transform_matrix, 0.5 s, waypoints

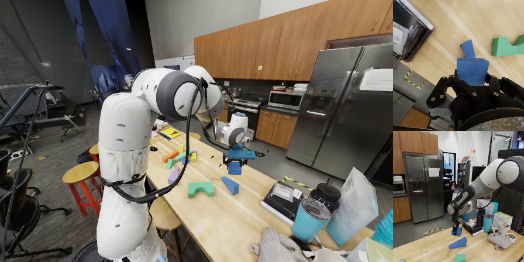R 529 -180 127, 0 1 -100, -41 91 1, 72. Camera -103 -315 688, 77 47 -44, 50 -86 -5
matrix: -0.911 -0.412 0.002 0.529 -0.412 0.911 0.012 -0.180 -0.007 0.010 -1.000 0.127; gripper: 0.072

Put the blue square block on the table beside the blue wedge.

matrix: -0.768 -0.640 0.005 0.451 -0.640 0.769 0.004 -0.232 -0.007 -0.001 -1.000 0.152; gripper: 0.032
